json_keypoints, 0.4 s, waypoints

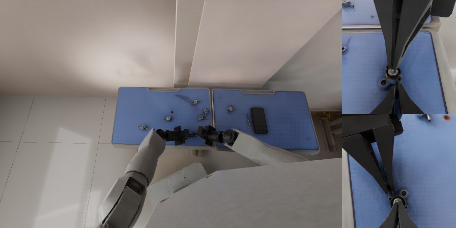R 310 -208 23, 50 49 -71, 75 -66 7, 2. L 324 -172 7, -30 -84 -45, -92 38 -9, 5. Base. Head -26 70. Camera 180 29 975, 31 -15 -94, -43 -90 0
{"right": {"points": [250.1, -266.6, 109.0, 302.1, -200.7, 22.5, 318.4, -215.2, 24.1]}, "left": {"points": [360.2, -70.8, 60.8, 312.7, -166.9, 5.4, 336.1, -176.5, 7.7]}, "base": [0.0, 0.0, 0.000], "head": [-0.454, 1.226]}

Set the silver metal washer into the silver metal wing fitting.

{"right": {"points": [247.9, -272.8, 109.2, 305.7, -201.5, 31.2, 321.1, -215.4, 32.7]}, "left": {"points": [359.1, -72.0, 61.2, 312.0, -168.4, 6.3, 333.1, -177.2, 8.5]}}
